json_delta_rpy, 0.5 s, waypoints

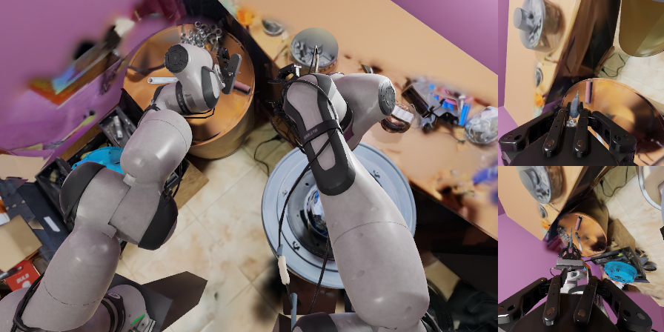R 724 69 464, 13 72 -68, -90 -20 -38, 48. L 838 284 263, 45 -5 -89, -89 2 -46, 23. Camera 356 -89 1283, 18 16 -97, 37 -92 -9

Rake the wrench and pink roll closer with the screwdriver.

{"right": {"position": {"x": -1.0, "y": 0.8, "z": -0.6}, "rotation": {"roll": 0.0, "pitch": 0.0, "yaw": 0.1}}, "left": {"position": {"x": 30.5, "y": 5.2, "z": -65.6}, "rotation": {"roll": 3.1, "pitch": 0.0, "yaw": 0.5}, "grip": 0.00}}
